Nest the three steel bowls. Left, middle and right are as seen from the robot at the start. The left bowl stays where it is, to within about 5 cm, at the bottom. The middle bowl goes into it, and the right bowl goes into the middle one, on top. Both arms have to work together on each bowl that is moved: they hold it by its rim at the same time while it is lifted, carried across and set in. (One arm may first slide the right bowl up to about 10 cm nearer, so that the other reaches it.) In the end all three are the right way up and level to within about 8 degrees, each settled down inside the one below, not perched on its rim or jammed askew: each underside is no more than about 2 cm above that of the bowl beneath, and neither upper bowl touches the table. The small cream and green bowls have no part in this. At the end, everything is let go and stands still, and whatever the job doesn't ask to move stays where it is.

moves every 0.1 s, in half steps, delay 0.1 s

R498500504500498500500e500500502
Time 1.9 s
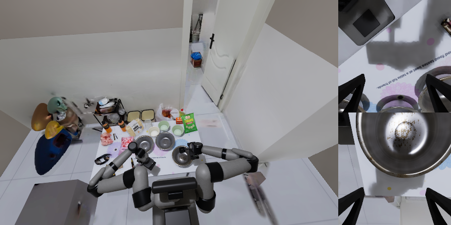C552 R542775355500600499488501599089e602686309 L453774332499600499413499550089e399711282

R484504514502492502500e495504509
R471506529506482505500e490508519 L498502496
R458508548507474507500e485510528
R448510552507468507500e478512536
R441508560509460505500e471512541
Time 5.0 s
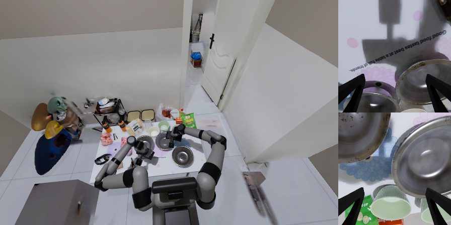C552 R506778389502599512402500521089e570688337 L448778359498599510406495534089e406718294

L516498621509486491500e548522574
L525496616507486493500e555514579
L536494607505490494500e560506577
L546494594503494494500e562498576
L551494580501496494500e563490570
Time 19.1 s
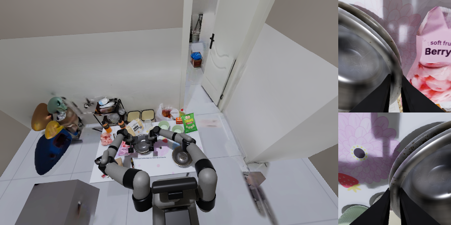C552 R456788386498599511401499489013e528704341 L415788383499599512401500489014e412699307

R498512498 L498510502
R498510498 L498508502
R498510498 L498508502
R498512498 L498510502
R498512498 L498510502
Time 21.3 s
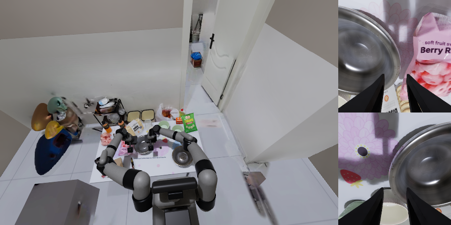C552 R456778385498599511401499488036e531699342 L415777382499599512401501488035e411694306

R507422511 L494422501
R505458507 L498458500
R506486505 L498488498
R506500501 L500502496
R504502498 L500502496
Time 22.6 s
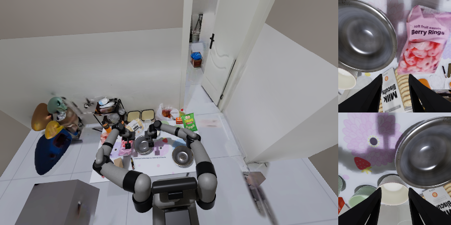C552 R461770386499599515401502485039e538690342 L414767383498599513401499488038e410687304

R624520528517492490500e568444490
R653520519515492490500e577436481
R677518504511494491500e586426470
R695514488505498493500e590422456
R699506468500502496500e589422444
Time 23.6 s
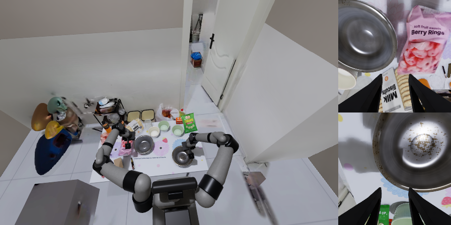C552 R540780364502599512401504486039e573662322 L414767383498599513401499488038e410687304

R536490470499506508500e522482468
R511492493e508492487
R496496504
R497496506
R497498506
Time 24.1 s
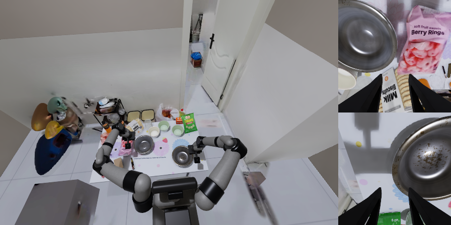C552 R546779360499599511400501490039e578659316 L414767383498599513401499488038e410687304

R497498506
R497498506
R500498504
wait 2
L509504505502502500500e500502500
L536512516506504501500e504508504
L575524529510508503500e507514511
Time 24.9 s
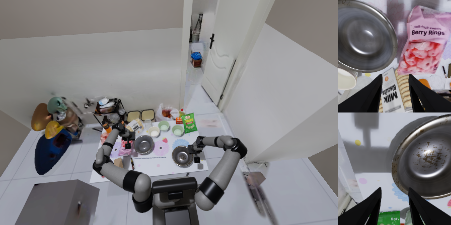C552 R545779360499599512401500490039e578659316 L415767383497599514401498488038e411688305

L619532536514512502500e512520519
L655534532516512500500e516524522
L679532516514508498500e519528524
L692528494510506497500e521530527
L695522468505502494500e523532527
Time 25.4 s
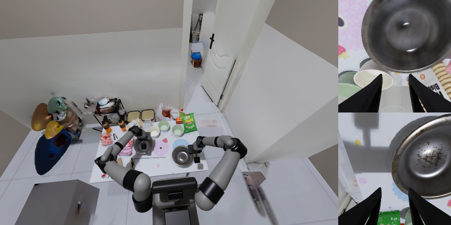C552 R545779360499599512401500490039e578659316 L453776388496597526400498495038e414693309

L690516443501498494500e525532525
L672508421495496493500e526530523
L650500402489496495500e524526521
L620494399486494498500e522522517
L593492406486496498500e519520514
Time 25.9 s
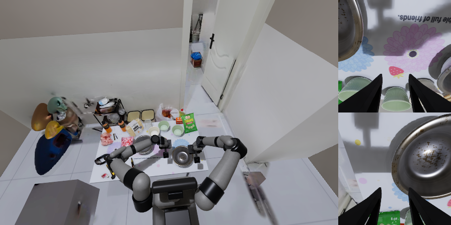C552 R545779360499599512401500490039e578659316 L493779367498598519401500490038e420700314

L565490425488498499500e515514510
L535492456492498501500e509508507
L514496485e504504502
L506498499
L504498500
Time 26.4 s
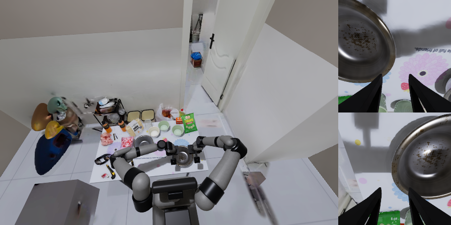C552 R545779360499599512401500490039e578659316 L501778357498599512401499489038e422703316

L504498500
L504498500
L504498500
L502498500
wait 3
R500510498 L502510500
R500522498 L502522498
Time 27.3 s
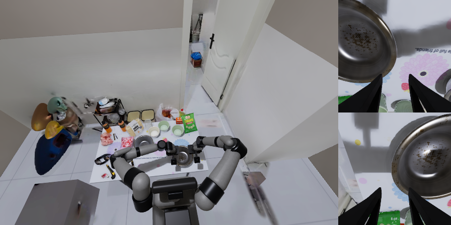C552 R545778361499599513401500490039e578660316 L502778357498599512401499488038e422703316

R500528496 L502530496
R501530490e532536506 L500532500
R505526494e538538502 L500528504
R511526491 L500526502
R508528485 L500524502
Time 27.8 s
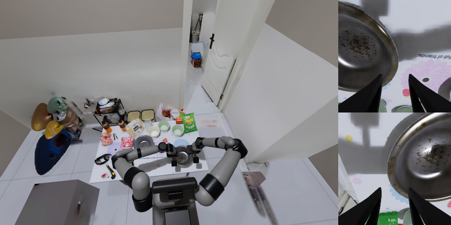C552 R545784361498599513401500489039e581665318 L503784355498599512401499489038e423707317

R503522490 L500522502
R504512496e520520498 L500514502
R502512496e523522497 L500514502
R505516494 L498516504
R507518489 L498518504
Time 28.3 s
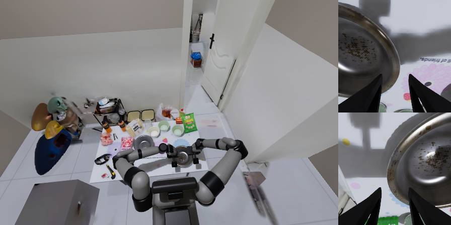C552 R544788361498599513401500489039e584669319 L503788355498599512401499489038e424708317

R505516493 L498516504
R504512496 L498514504
R502514496e512516499 L498514502
R504512498e514518500 L498514504
R506510497 L498510504
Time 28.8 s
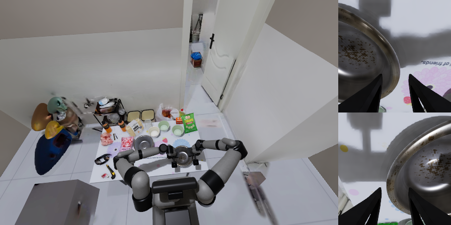C552 R544791361498599513401500488039e585672319 L503790355498599512401499489038e424710317

R509508495 L498510504
R505510494 L498510502
R504510496 L498512502
R505510494 L498512504
R504510496 L498512504
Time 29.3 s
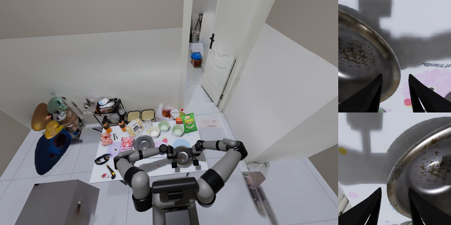C552 R544792359498599512401500488039e586673320 L503792355498599512401499489038e425711317

R506510499 L498512504
R506510501 L498512504
R504510500 L498512504
R504510498 L498512502
R504510498 L498510502
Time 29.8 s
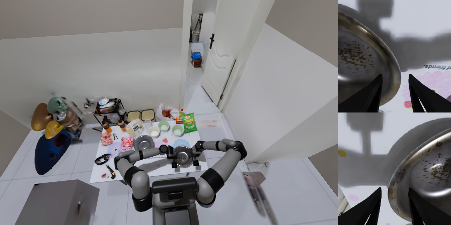C552 R545794359498599512401500489039e586674320 L503794355498599512401499489038e425712317

R504506500500500500461 L498508504500500500461
R502504500498500500461e508508499 L498506504502500498461
R504502500498500500477 L498504504502500498476
R502504496498500500488 L500504502500500500487
R503504492498500498488 L498504500500500500487
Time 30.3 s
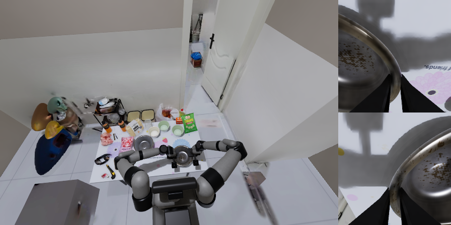C552 R545794360498599513401499489014e586675320 L503794356498599513401500489013e425712317

R500502496500500498488 L498504500500500500487
hold
R506502499
R504502498
hold
hold
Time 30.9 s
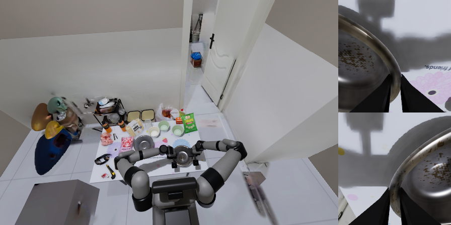C552 R545794361499599513401500489014e586674320 L503794356498599513401500489013e424711316

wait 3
R494484501 L492486501
R488466503 L485468504
R475442503 L475442507
R471424511 L468426512
R462422520 L459422522
R456428517 L453426521
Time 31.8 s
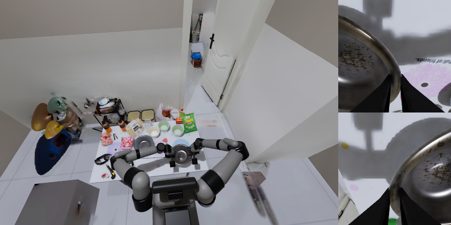C552 R540782361500599512401501489014e586670318 L498783356500599512401501489013e421705314

R458452513 L456452515
R466472512 L460474514
R471484509 L465486510
R469486509 L467486510
R469484511 L464484512
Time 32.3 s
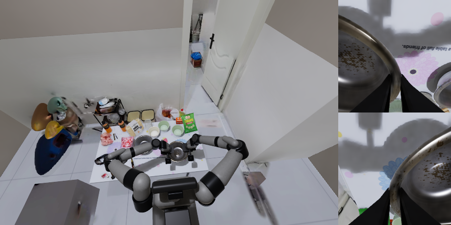C552 R533776363500599512401501489014e584667318 L491776358500599511401501489013e416697311

R465484510 L466482512
R475488507 L477486511
R477492509 L477492511
R471494509 L470494513
R464494514 L462494516
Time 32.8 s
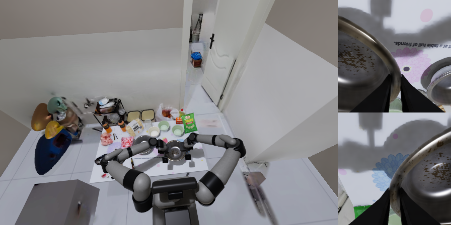C552 R527774365500599512401501489014e581667321 L485775359500599511401501489013e414695308

R462494514 L462496516
R464496512 L464496514
R464494512 L464496514
R464494512 L464496516
R464494512 L462496516
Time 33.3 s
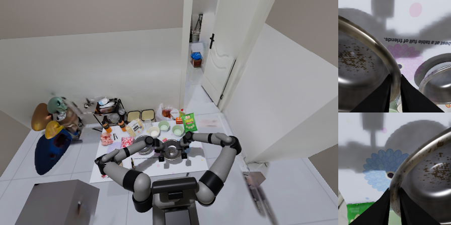C552 R520774367500599512401501489014e577669325 L478775361500599511401501489013e412693306

R464496512 L464496516
R464496512 L462496516
R462496512 L462496516
R462494512 L462496516
R465496510 L462496516
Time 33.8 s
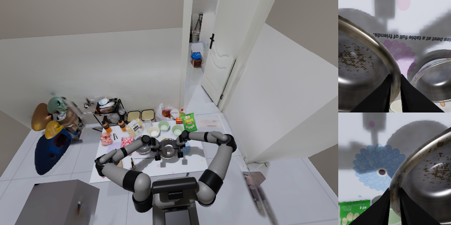C552 R513775369500599512401501488014e573671328 L471775363500599511401501489013e411692304

R465494510 L464496514
R465496510 L464496514
R464496512 L462496516
R465496510 L462498514
R465496510 L462498514
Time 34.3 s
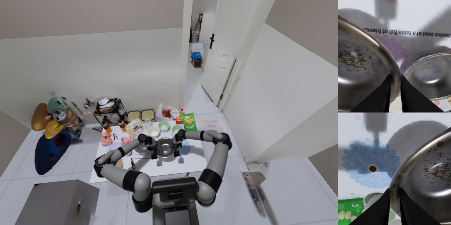C552 R506775371500599512401501489014e569673331 L464775366500599511401501489013e410691302

R465496510 L462496514
R465496510 L462496514
R467496508 L464496514
R467498508 L464496514
R467496510 L464496514
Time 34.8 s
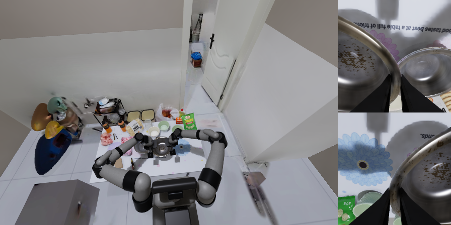C552 R499775374500599513401501489014e564675334 L457775368499599511401501489013e409690301

R465496508 L462496514
R465496508 L462496514
R465498508 L460498514
R465498508 L460498514
R467496508 L462496512
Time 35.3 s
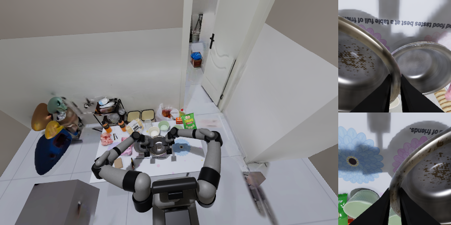C552 R492775376500599513401501489014e559678337 L450776371500599512401501489013e409690300

R467496508 L464496512
R467496508 L462496514
R467496508 L462498512
R465496508 L462498512
R465496506 L462496512
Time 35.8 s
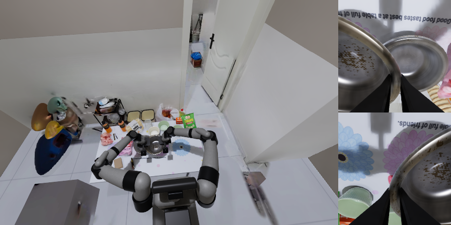C552 R485775378500599513401501489014e554680339 L443776373500599512401501489013e408690300

R465496506 L460496512
R467496506 L464496512
R467496506 L463498510
R467498506 L462498512
R465498506 L462498512
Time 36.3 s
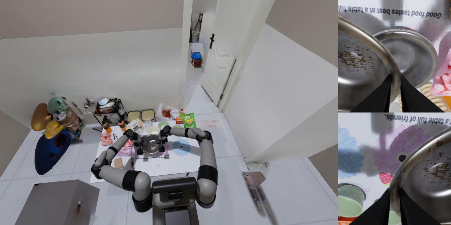C552 R478776380500599513401501489014e548683340 L436776375500599512401501489013e408691300

R467496506 L462496512
R467496508 L464496512
R467496508 L462496514
R469498507 L464498512
R471498507 L466498512
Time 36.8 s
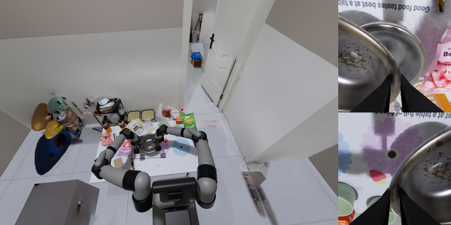C552 R471776382500599513401501490013e542686341 L429776377500599512401501489013e408692301

R471496507 L469496511
R473496505 L471496511
R475496505 L473496511
R477498505 L473496509
R479496504 L475496509
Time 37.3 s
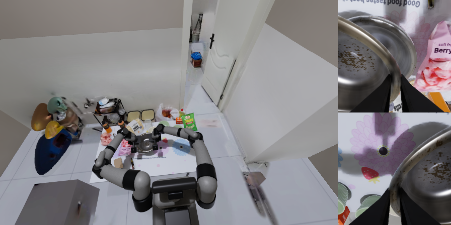C552 R465776384500599513401501489013e537688342 L424777379500599512401501489013e408693302

R482496502 L477496507
R483496504 L479496510
R484496502 L479496508
R486496502 L481494508
R488496501 L483494506
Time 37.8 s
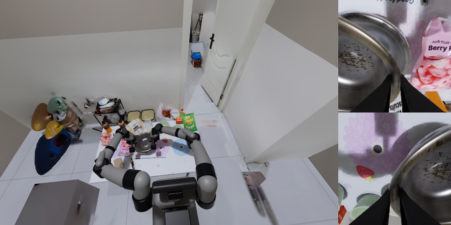C552 R462776385500599513401501489013e534690342 L420777380500599512401501489013e408694302

R488496503 L483494506
R488496503 L483496506
R490496501 L483496506
R490496501 L485494506
R490496503 L485494508
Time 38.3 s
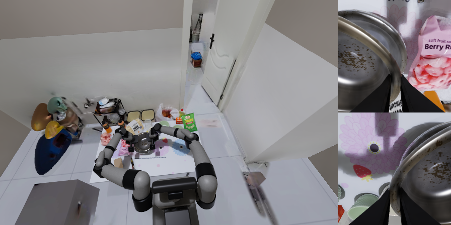C552 R460777386500599513401501489013e532691341 L419777380500599512401501489013e408694303

R488494503 L483494506
R490494501 L485494506
R490496501 L485496506
R490496501 L483494506
R488496501 L483494506
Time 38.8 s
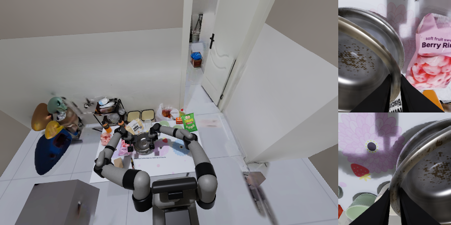C552 R459777386500599513401501490013e530691341 L417777381500599512401501489013e409695303

R488496501 L483494506
R490496503 L485496506
R494496501 L487494505
R494496499 L489494505
R496494498 L491494505
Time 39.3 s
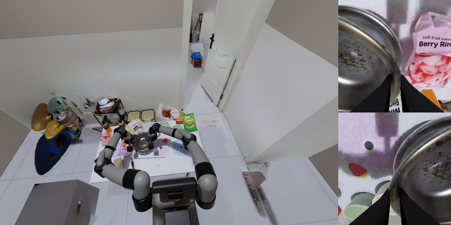C552 R457777387500599513401501489013e528692341 L416777381500599512401501489013e409695303

R496494500 L492494503
R496494500 L492494503
R498496500 L494496503
R496496498 L496498504
R496496498 L494498501
L494498501
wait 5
R498510500 L496510502
R498520500 L496520502
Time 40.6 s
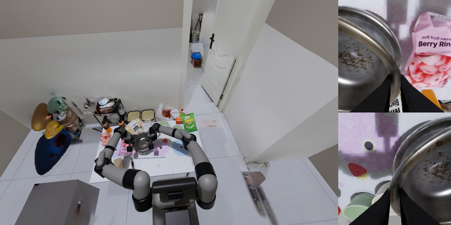C552 R457777387499599512401500490013e528692341 L415777381499599512401500490013e409696304

R496524498 L496526500
R498524498 L498528498
R496520498 L500524500
R498518498 L500520502
R498518498 L500518502
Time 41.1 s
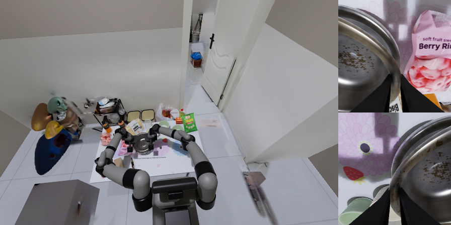C552 R457781387498599512401500490013e527695341 L415782382498599512400499490013e409698304

R498516500 L500518502
R496516498 L498518500
R496514498 L498518500
R498512500 L500514500
R498510498 L500512500
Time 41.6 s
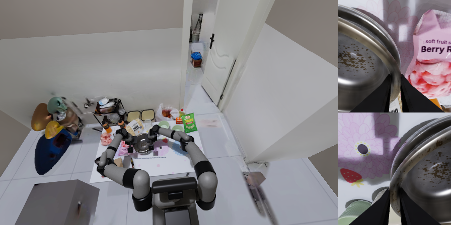C552 R456784387499599512401500490013e526697341 L415785382498599512400499490013e410700305

R498508498 L500510500
R498510500 L500512500
R498510500 L498512500
R498510498 L500512500
R498508500 L500510502
